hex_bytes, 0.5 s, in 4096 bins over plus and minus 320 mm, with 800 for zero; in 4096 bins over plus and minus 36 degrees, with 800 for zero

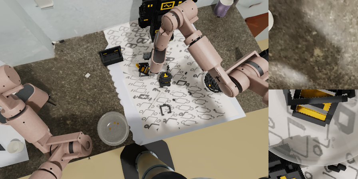R 94 755 355, -5 100 1, 17 0 99, 82. L -385 711 118, 2 100 0, 56 -1 83, 82. Camera 833, 0 96 30, 100 0 0

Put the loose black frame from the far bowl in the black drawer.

8C779882D769785552013800800800800800800016
